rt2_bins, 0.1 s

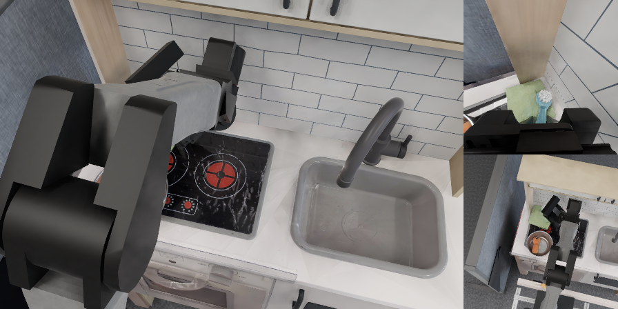R 468 66 87, 38 66 -65, 91 -41 11, 31. Camera 77 -130 648, 54 13 -83, 23 -97 0

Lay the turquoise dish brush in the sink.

0 127 129 130 128 127 129 193
